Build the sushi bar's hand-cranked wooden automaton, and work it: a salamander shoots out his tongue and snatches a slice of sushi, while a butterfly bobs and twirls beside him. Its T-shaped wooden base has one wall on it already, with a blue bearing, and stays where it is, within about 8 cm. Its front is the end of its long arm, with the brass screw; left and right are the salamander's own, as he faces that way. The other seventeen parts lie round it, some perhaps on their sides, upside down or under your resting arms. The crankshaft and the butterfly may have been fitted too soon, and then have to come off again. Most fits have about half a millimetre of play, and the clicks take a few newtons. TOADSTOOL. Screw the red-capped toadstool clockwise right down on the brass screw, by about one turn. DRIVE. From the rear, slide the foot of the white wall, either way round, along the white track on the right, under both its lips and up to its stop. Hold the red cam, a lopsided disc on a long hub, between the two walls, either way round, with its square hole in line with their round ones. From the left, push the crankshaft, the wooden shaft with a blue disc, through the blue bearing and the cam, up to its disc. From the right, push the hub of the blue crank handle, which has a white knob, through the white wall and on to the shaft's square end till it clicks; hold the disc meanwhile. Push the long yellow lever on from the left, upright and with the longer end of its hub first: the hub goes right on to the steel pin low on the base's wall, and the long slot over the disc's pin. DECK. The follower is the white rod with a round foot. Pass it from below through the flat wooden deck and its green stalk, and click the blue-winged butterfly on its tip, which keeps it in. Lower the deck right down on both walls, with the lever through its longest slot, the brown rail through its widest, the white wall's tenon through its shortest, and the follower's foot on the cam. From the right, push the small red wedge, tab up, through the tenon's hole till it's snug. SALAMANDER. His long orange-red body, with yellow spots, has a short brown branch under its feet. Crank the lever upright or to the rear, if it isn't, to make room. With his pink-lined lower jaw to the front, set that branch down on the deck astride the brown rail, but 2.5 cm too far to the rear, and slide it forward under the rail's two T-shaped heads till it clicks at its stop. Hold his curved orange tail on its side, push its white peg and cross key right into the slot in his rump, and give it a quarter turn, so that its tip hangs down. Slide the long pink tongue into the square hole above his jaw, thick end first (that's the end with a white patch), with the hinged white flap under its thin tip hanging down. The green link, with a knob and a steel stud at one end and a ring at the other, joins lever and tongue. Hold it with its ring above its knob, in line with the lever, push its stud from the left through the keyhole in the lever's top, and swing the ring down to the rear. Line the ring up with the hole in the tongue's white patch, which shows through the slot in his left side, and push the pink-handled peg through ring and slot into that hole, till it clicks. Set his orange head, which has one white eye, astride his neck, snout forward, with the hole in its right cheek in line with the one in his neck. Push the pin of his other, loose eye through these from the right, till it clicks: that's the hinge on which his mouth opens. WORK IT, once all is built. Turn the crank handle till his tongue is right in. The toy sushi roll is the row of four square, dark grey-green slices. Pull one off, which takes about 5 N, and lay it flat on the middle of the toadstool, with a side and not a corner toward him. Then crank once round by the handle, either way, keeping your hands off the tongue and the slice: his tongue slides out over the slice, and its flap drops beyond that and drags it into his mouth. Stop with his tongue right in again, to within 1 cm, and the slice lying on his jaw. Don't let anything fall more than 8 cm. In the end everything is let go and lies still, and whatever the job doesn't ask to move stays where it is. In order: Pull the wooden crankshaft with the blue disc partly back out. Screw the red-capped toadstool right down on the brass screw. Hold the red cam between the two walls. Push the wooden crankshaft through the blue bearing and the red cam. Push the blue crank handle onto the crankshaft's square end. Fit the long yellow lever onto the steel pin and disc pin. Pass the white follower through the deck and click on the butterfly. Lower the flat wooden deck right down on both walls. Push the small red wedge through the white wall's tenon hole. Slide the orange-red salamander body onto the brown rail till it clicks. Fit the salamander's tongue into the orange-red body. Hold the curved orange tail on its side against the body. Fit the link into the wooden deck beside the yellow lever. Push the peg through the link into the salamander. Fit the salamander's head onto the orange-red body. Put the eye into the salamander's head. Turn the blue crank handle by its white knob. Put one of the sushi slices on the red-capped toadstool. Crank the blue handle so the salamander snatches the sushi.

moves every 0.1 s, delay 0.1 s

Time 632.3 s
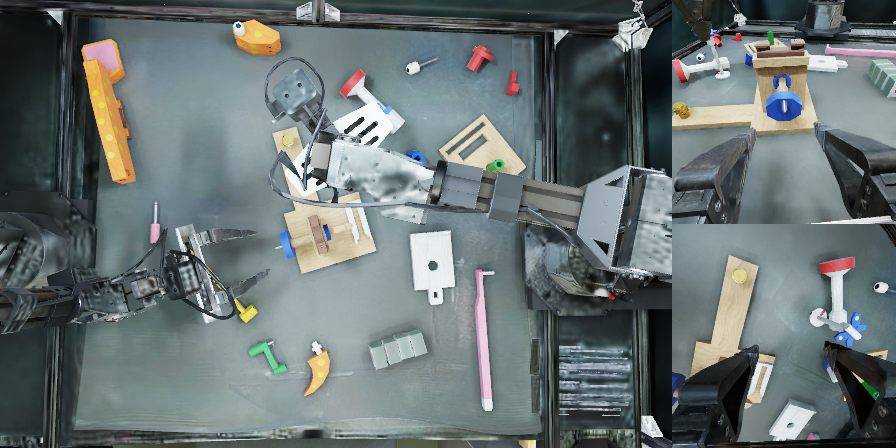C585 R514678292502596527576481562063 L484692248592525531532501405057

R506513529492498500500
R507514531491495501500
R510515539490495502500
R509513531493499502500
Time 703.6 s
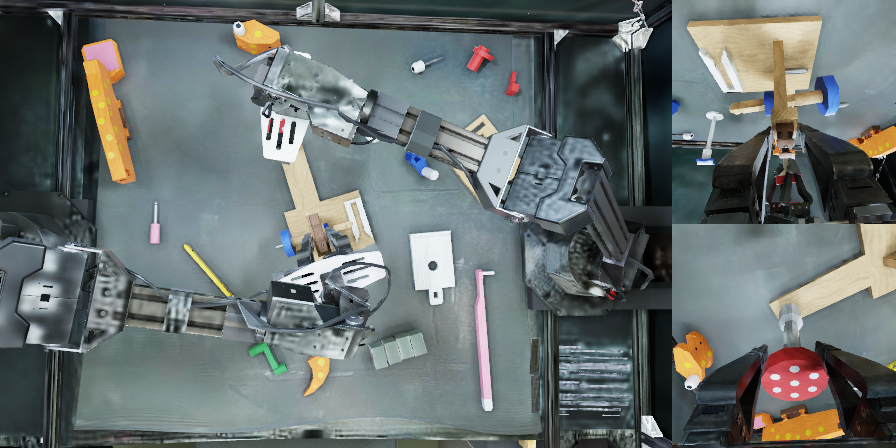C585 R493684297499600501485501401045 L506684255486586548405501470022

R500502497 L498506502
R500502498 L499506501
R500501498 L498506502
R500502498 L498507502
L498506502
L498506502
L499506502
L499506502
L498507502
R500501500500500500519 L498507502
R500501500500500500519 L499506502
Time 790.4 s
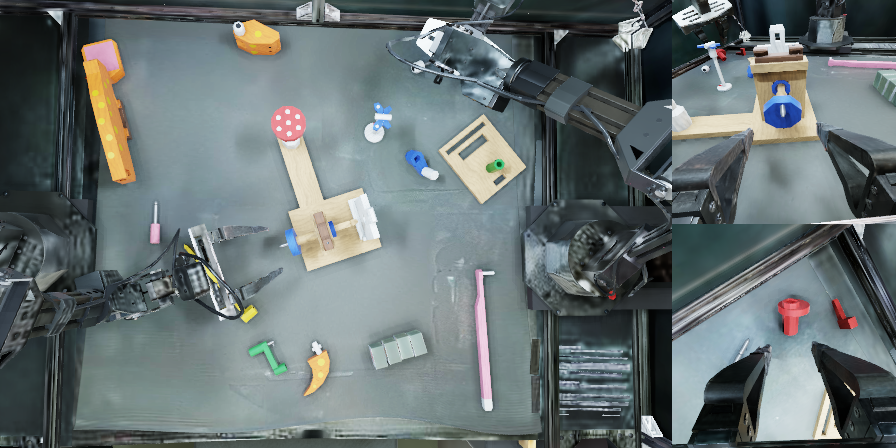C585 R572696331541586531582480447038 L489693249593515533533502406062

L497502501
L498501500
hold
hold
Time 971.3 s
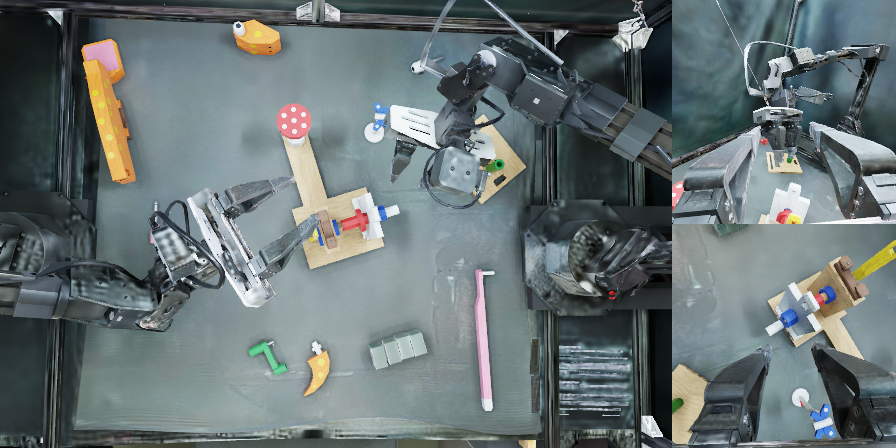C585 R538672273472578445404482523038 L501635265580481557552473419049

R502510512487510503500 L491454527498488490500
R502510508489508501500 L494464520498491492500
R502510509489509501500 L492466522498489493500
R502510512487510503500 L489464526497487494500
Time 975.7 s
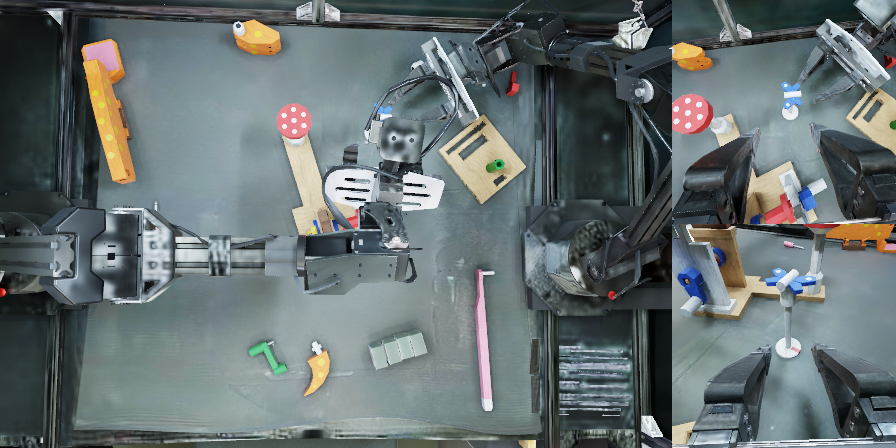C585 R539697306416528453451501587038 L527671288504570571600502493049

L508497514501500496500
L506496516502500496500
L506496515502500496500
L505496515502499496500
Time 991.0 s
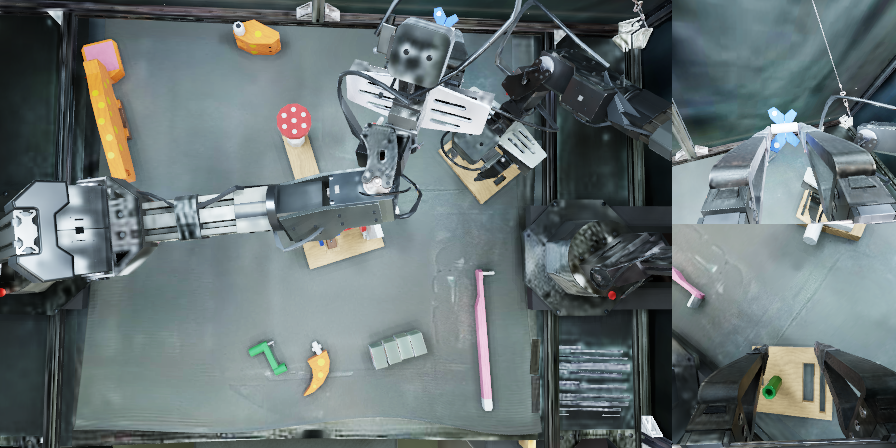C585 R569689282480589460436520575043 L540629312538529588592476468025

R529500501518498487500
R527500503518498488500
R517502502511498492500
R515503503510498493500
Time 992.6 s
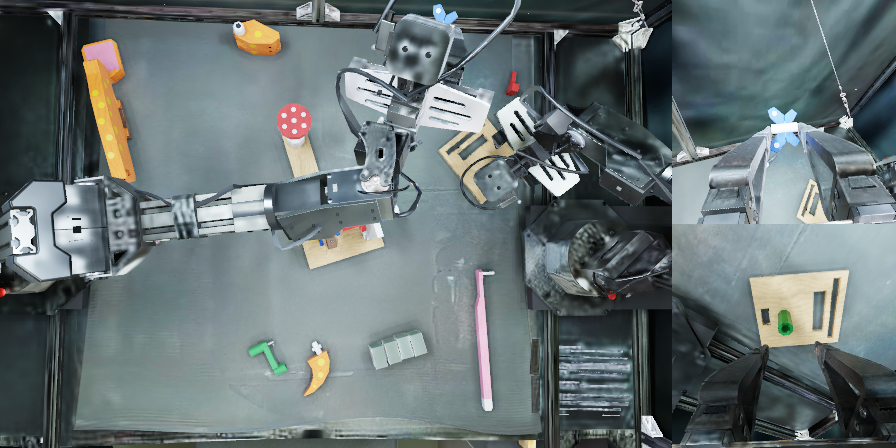C585 R585689287498600501440498580043 L539628313538529588592476468025

R500507498498498498500
R500507498498498498500
R500507498498498498500
R500505498
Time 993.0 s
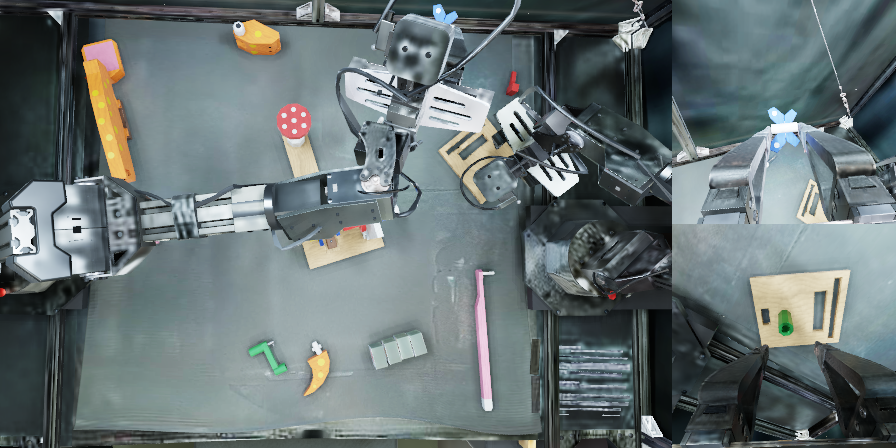C585 R585690287499600501440499580043 L539628313538529588592476468025

R500504498
R501503498
R501502499
hold
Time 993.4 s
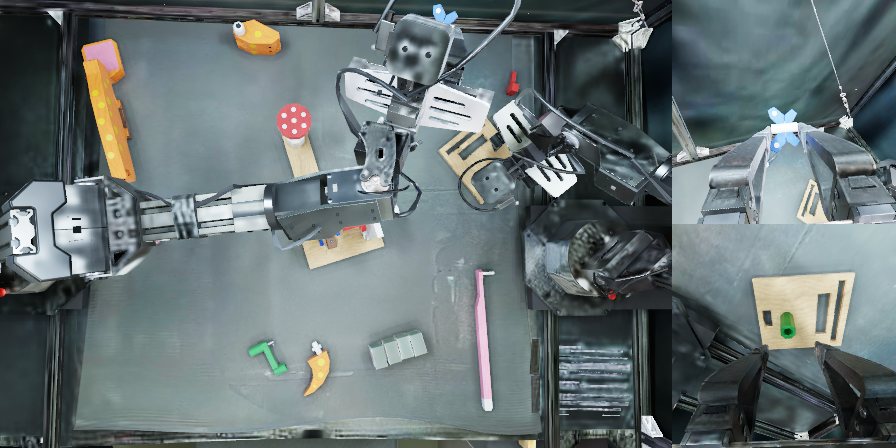C585 R585691287500600500439500579043 L539628313538529588592476468025

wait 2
R500512500
R501524500
R501530499
R500530500
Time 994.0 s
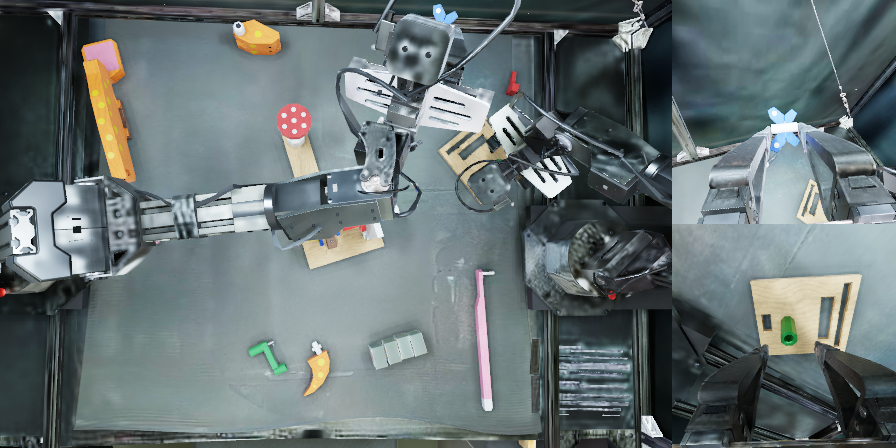C585 R585698286500600500439500579043 L539628313538529588592476468025

R500525500
R501520499
R500511499500500500460
R501505499500500500460
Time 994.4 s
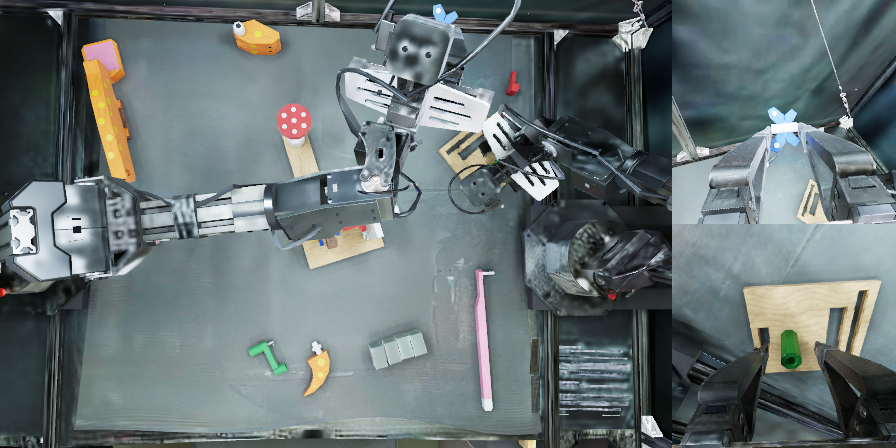C585 R585705287500600500439500579029 L539628313538529588592476468025

R501502499500501500472
R500501499500500500484
R500501499500500500484
R500501499500500500484
R501489499
R501478499
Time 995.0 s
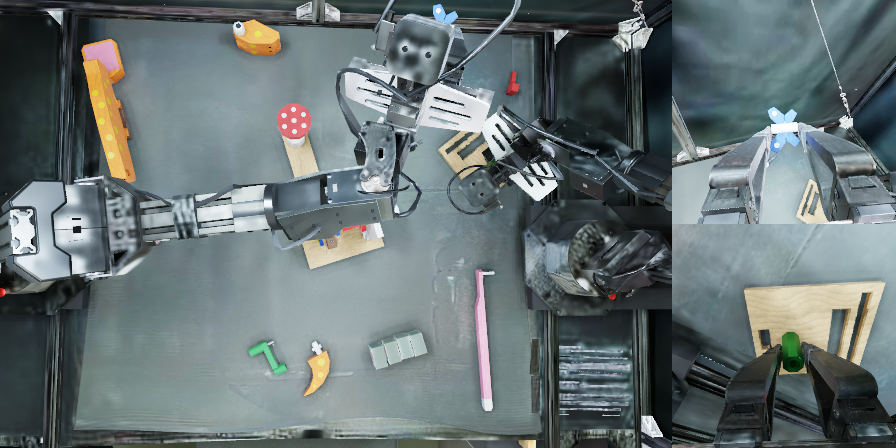C585 R585704286501600500439501579017 L539628313538529588592476468025

R500468500
R497464503
R497474504
R497486504
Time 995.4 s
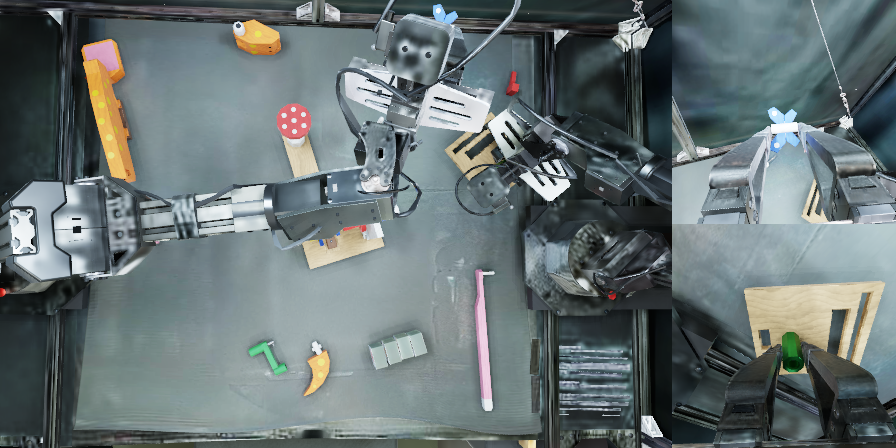C585 R586696285502600498438502579017 L539628313538529588592476468025

R496492504
R496494504
R496494505
R496494504
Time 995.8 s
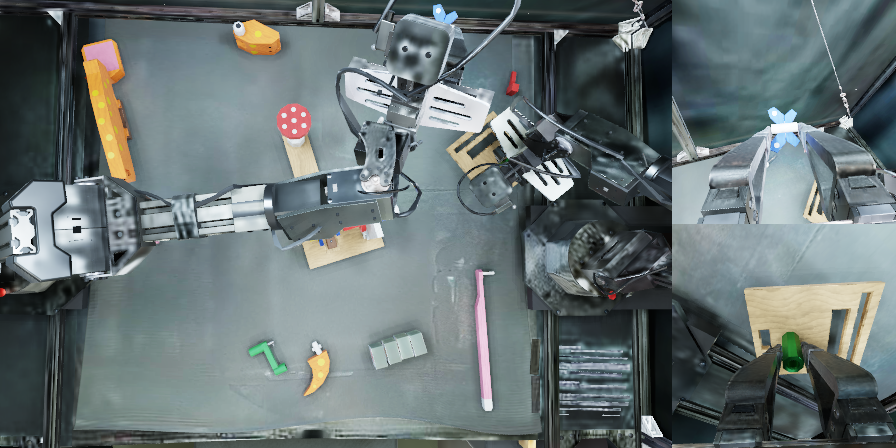C585 R586695286501600499438502579017 L539628313538529588592476468025

R497495503
R499497502
hold
hold
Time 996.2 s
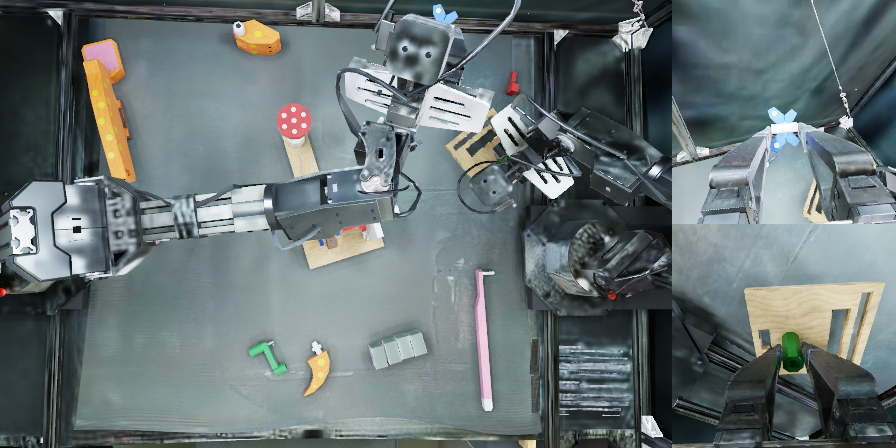C585 R585694286500600500438500579017 L539628313538529588592476468025

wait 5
R492493505500495500490 L501485500504502497490
R483485510500490500490 L501470499508505495490
R479482513500487499490 L501458498510507493490
R478482512499486499490 L500457496511508493490
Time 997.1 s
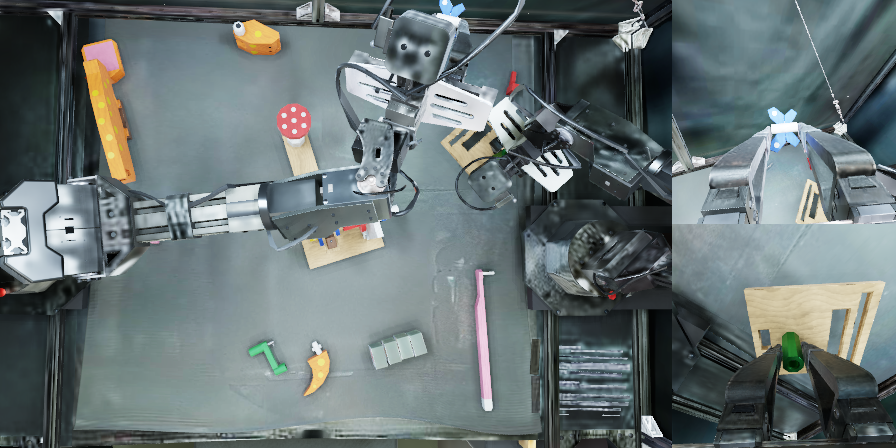C585 R581689289500600501432499573017 L540620312544521587589474462025

R478482512499485499490 L499458494511508494490
R478482511499486499490 L499460493510508494490
R477482509499486499490 L499461491510509495490
R477483509500485499490 L499461489510510495490
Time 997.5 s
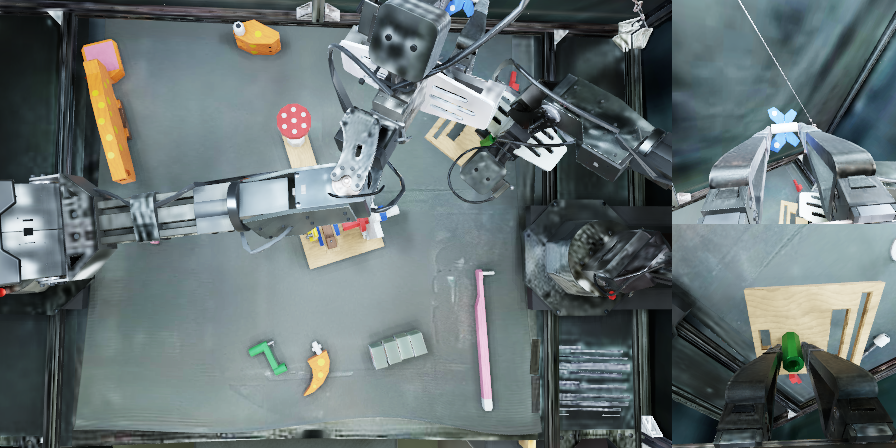C585 R573682294500600500420500560017 L540604310553505584582472450025

R478483509500485500490 L498463488510510495490
R478484508500485500490 L497464486511510496490
R477484508499485500490 L496466485511510497490
R478485507499486499490 L496468485510510497490
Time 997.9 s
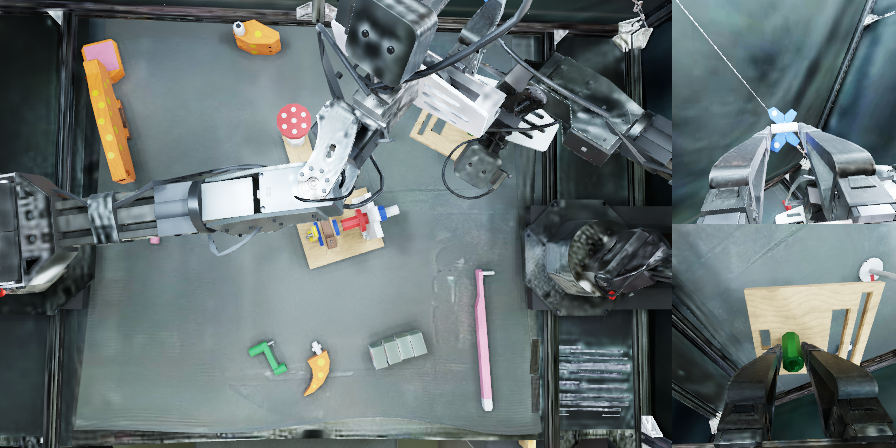C585 R565676297500600501410500543017 L539589306563491577573475437025

R478487506499486499490 L495470483510510498490
R476487505500485500490 L495471480510511498490
R478489505500486500490 L495475480510510499490
R475489505500484500490 L498489488506506500490
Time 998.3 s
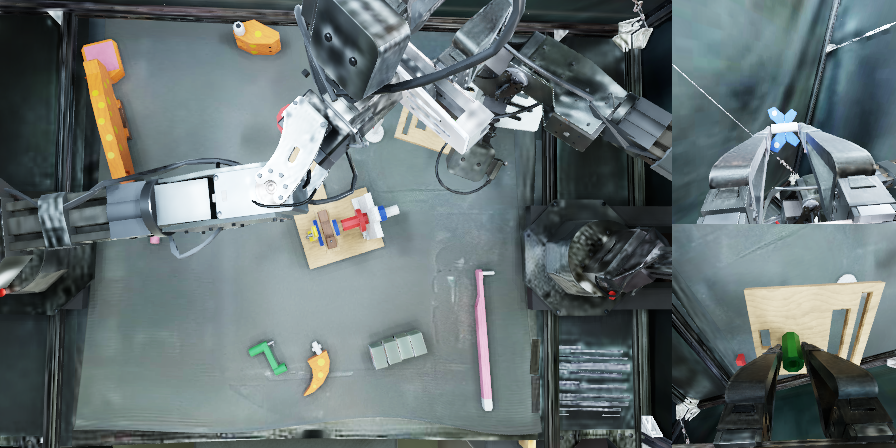C585 R557671299500600500404500527017 L537576299572478566563481425025

R471489505500481500490 L501501496502503501490
R468492505500479500490 L503508499
R467495504500478500490 L503509500
R466501503500479499490 L502507501
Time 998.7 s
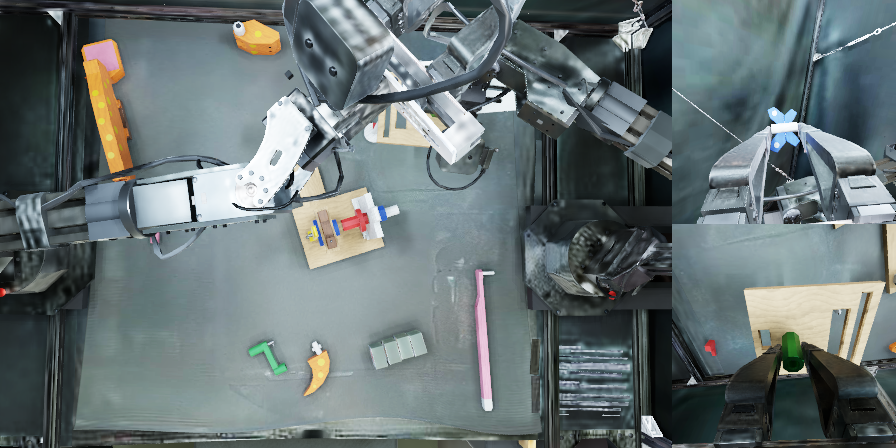C585 R547668302500600500400500502017 L536574298573476564561483423025

R467504502500479499490 L503509501
R478504501500486500490 L502507501
R482504501500488500490 L501505501
R482505501500489500490 L501503501
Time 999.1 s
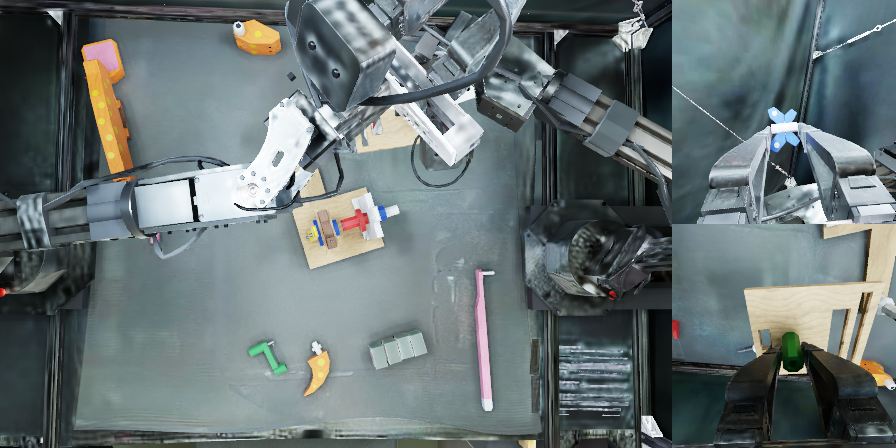C585 R538670302500600500402500483017 L537576298574477564561483423025

R482507500500489500490 L500502501
R485506498500490500490
R489506498500494501490
R494506499500497501490
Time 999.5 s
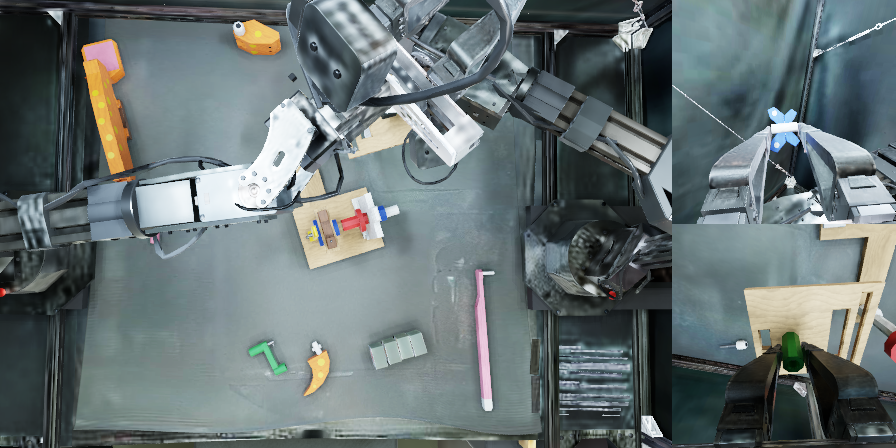C585 R533673302501600500404501472017 L537576298574478564561483423025

R496508499
R497508499500498500490
R498510498
R499510497500498499490
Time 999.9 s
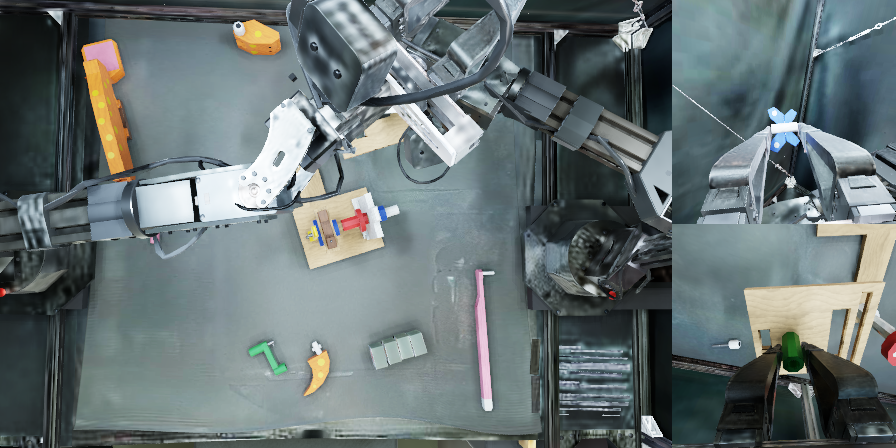C585 R531675303500600500404500471017 L537576298574478564561483423025

R501509497
R502506497
R502504497
R502503497
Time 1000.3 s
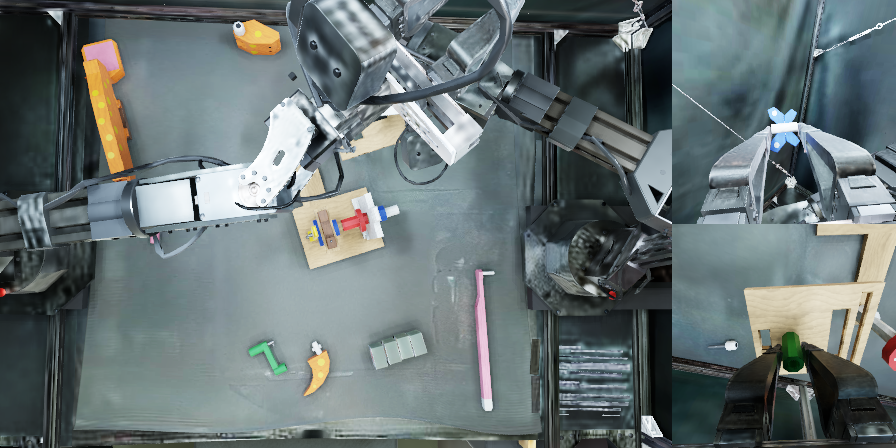C585 R531676303500600500405500470017 L537576298574478564562483423025

R502503497
R502503497
R502502498
hold
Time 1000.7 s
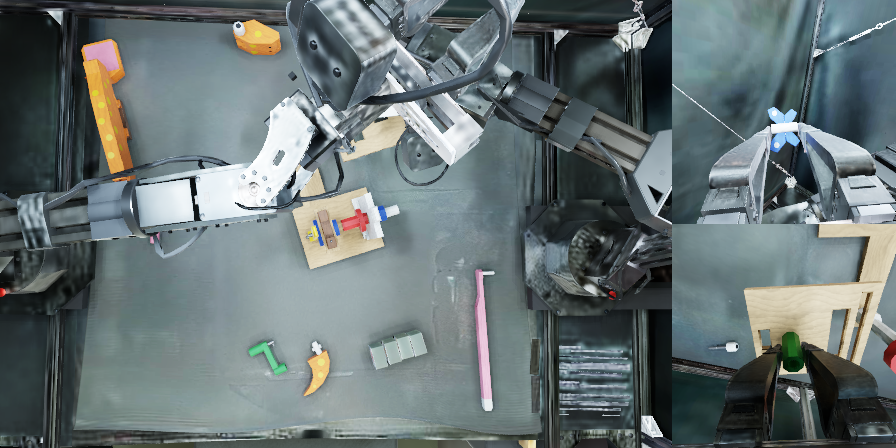C585 R531677302500600500405500469017 L537576298574478564561483423025

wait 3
R500501500
R500503500
R500504499
R500505499
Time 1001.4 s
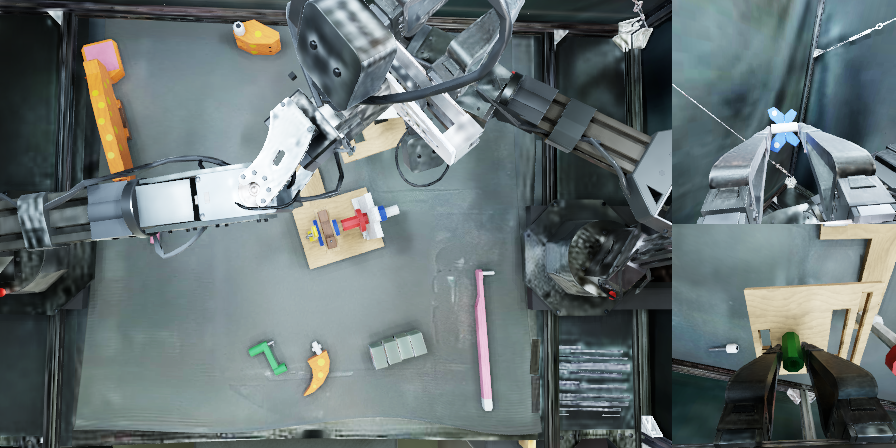C585 R532678302501600500405501469017 L537576298574478564561483423025

R500505499
R500505500
R500505500
R500503500
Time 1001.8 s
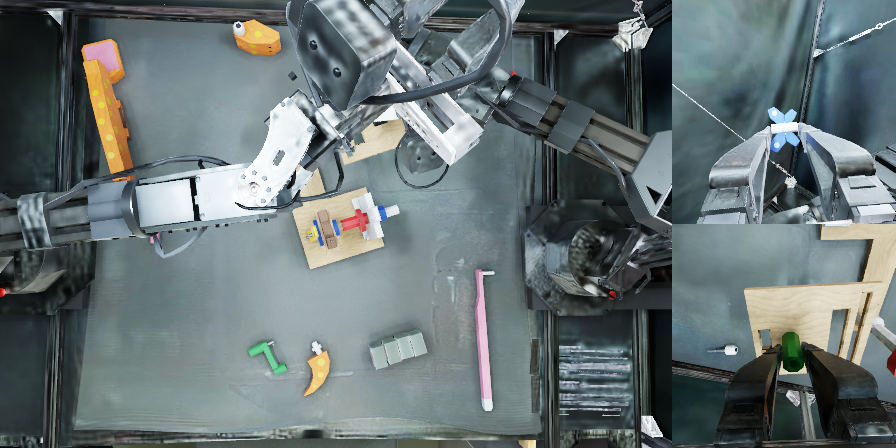C585 R532679302500600500405500469017 L537576298574478564561483423025

R500502500
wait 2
R500503499
R500503500
R500504500
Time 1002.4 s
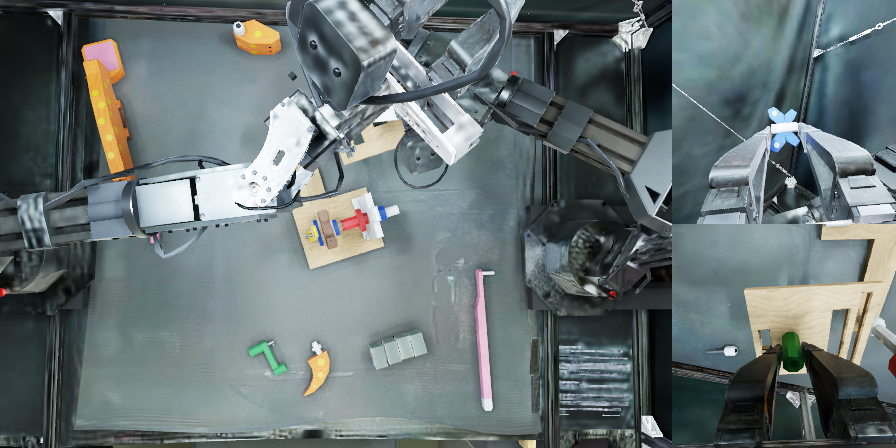C585 R532679302501600500405501469017 L537576298574478564561483423025

R499503500
R500504500
R500504500
R500504501
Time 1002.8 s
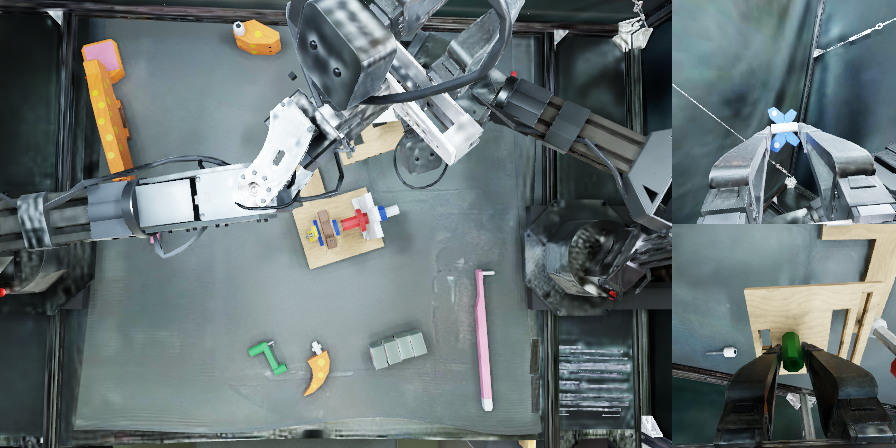C585 R532681302501600500405501469017 L537576298574478564561483423025

R500503500
R501504500
R500504501
R500503500
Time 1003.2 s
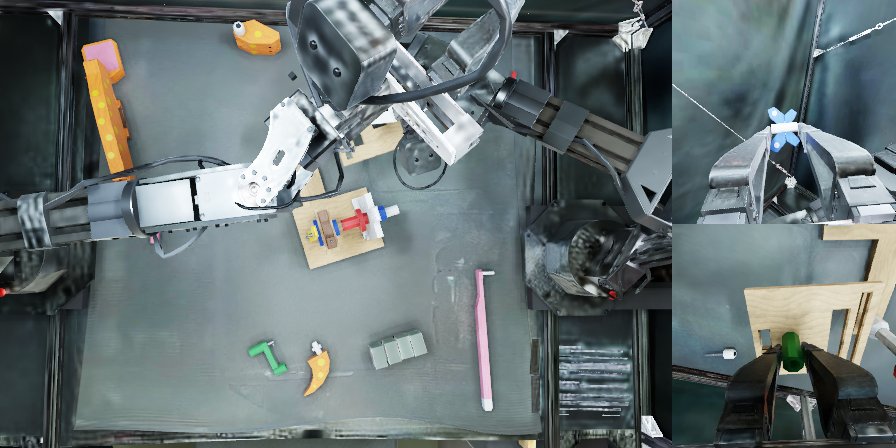C585 R532682302501600500405501469017 L537576298574478564561483423025

R500504500
R500504501
R500504500
R500503500
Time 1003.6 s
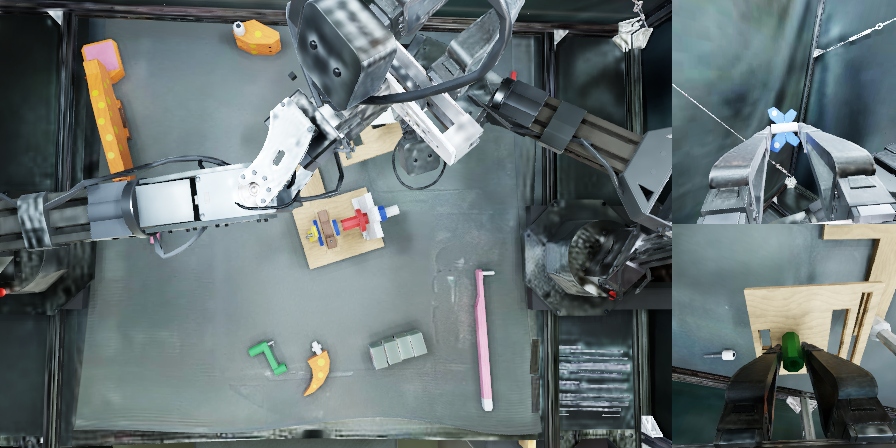C585 R531683302501600500405501469017 L537576298574478564561483423025

hold
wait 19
R500502500
R500505500
R500507500
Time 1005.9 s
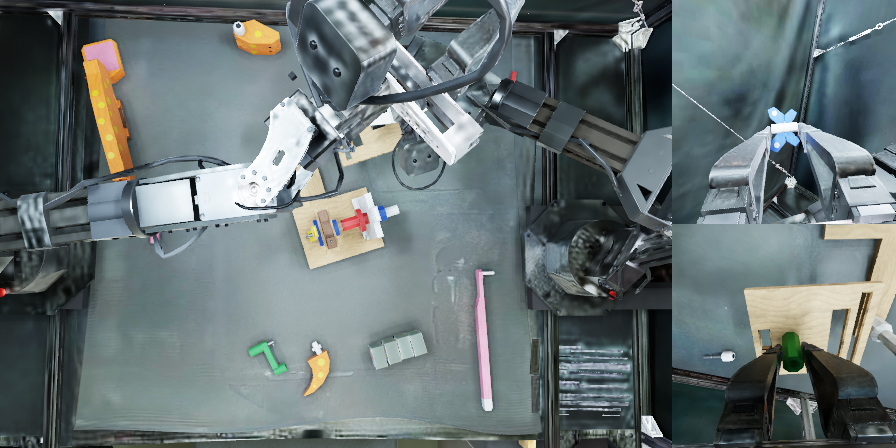C585 R531684302500600500405501469017 L537576298574478564561483423025

R500508500
R500509500
R501510500499500499490
R501511499
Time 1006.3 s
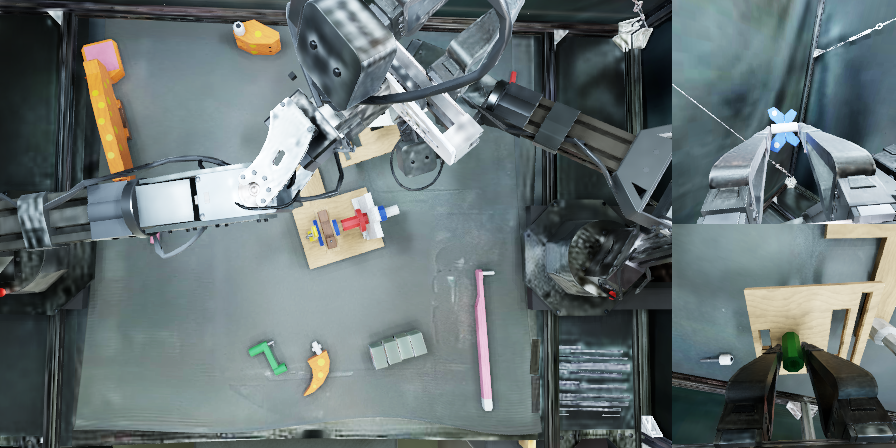C585 R531687302501600500405501469017 L537576298574478564561483423025

R501513500
R500514500
R500515500
R500515500
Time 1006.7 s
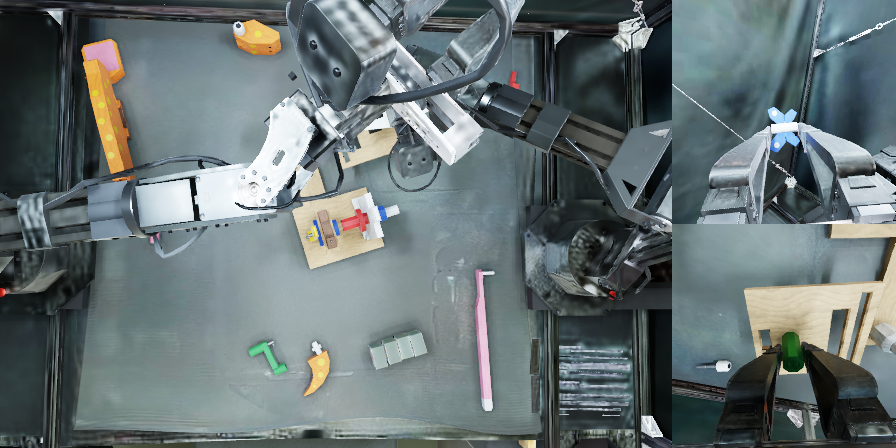C585 R531691302501600500405501469017 L537576298574478564561483423025

R500514500
R500515499
R501515499
R500514499
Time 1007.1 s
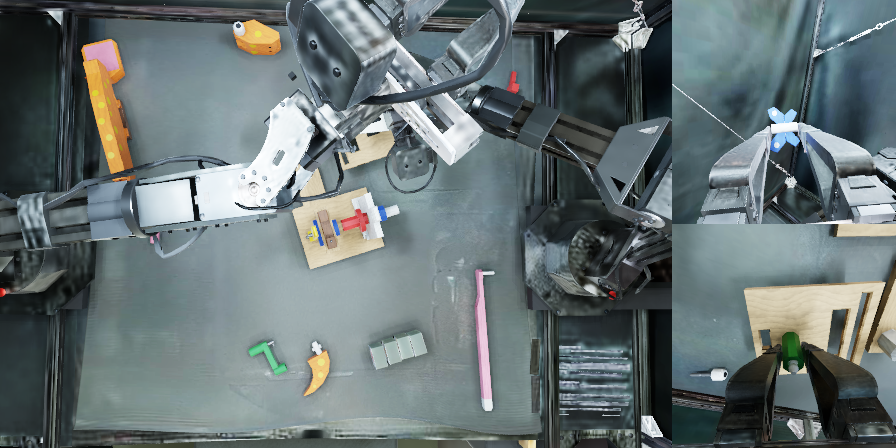C585 R531696302501600500405501469017 L537576298574478564561483423025

R500512500
R500510499
R500509499
R501509499
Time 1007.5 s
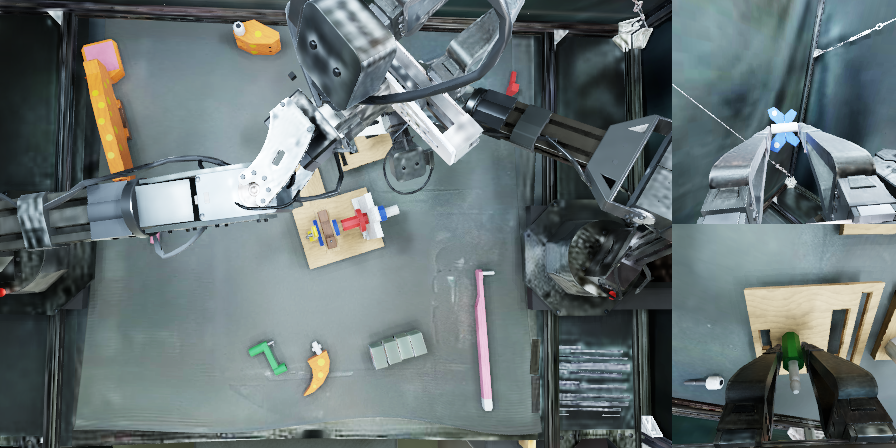C585 R531700302501600500405501469017 L537576298574478564561483423025

R501509500
R500507499
R500504499
hold
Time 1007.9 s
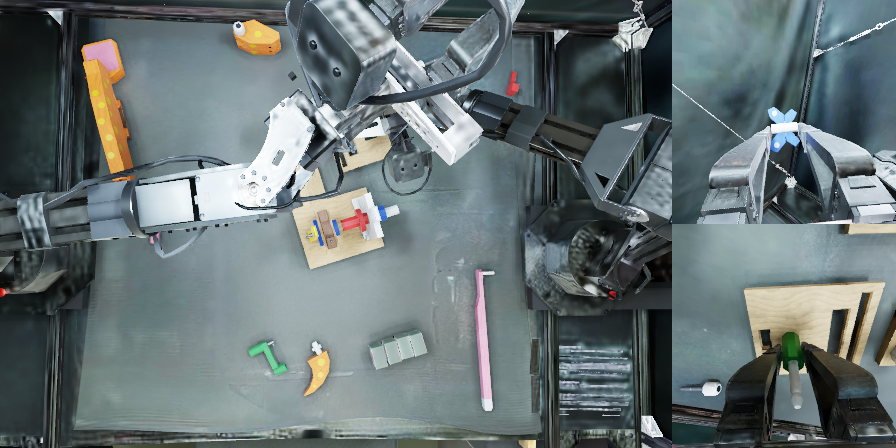C585 R531702302501600500405501469017 L537576298574478564561483423025

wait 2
R500501499
R500503500
R500503500
R500503501
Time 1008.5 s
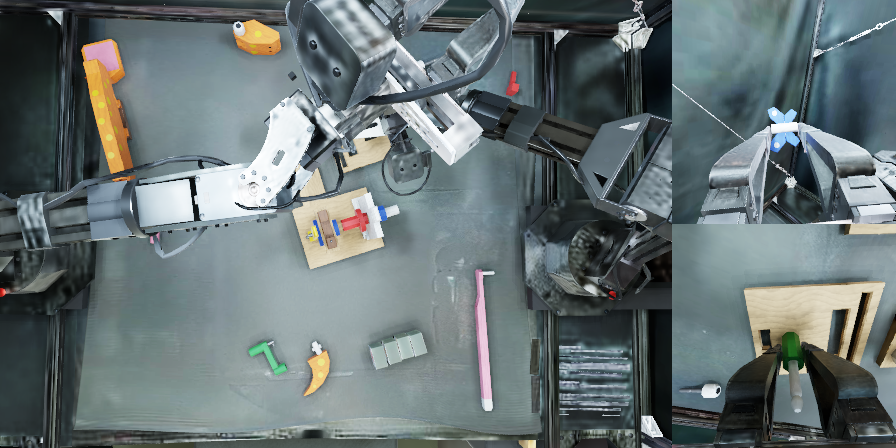C585 R531703302501600499405501469017 L537576298574478564561483423025

R500502501500500500515
R500501501500500500515
R500500500500500500512
hold
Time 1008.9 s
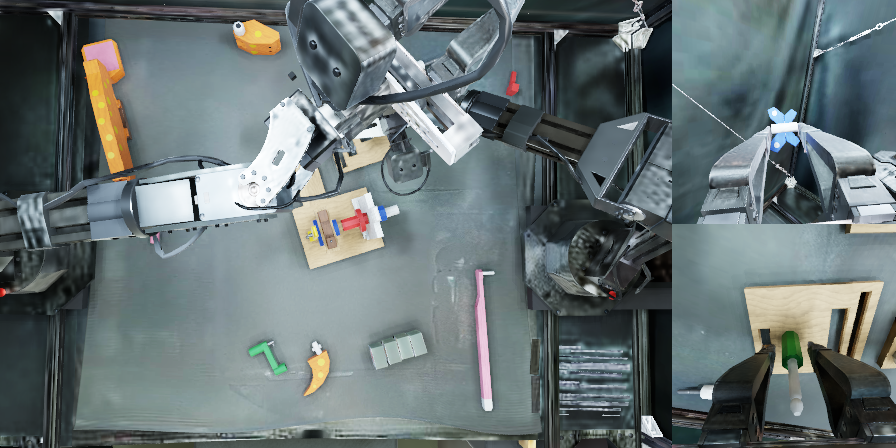C585 R531703302501600500405501469031 L537576298574478564561483423025

hold
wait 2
R500490500
R501480501
R499471501
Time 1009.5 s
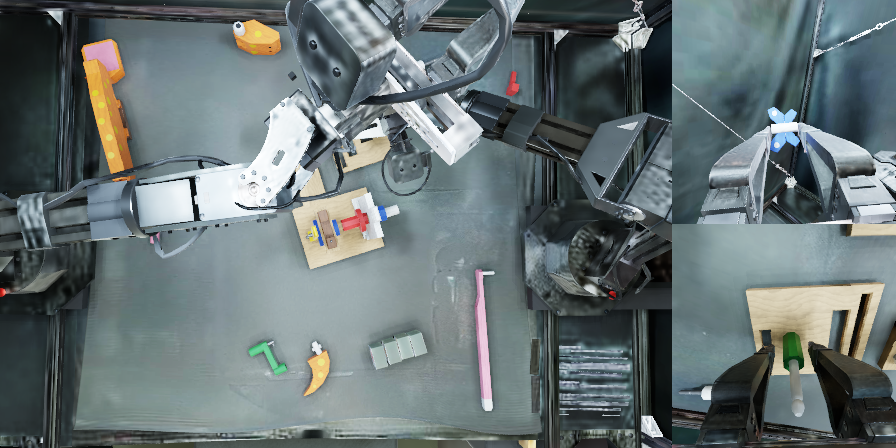C585 R532703301503600498405502469031 L537576298574478564561483423025

R496463503
R496460504502500503500
R496461503502500502500
R496471503502500502500
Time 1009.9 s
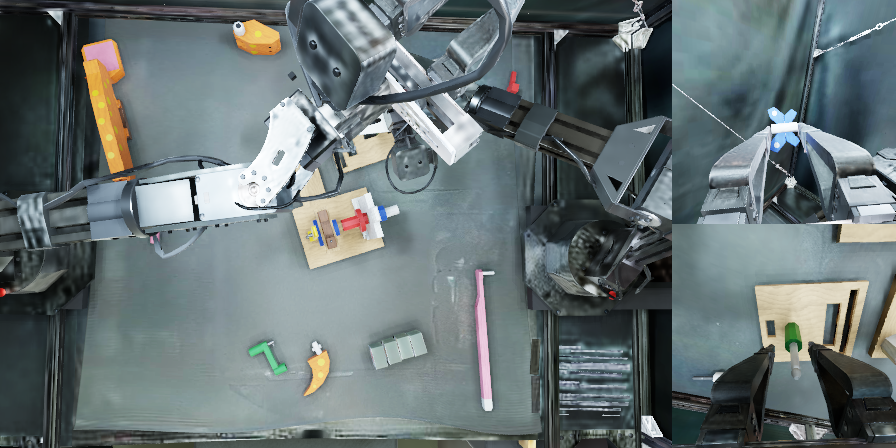C585 R532693301503600498405503469031 L537576298574478564561483423025

R497482503502500502500
R496488503502500503500
R496489503502500503500
R497489503502500502500
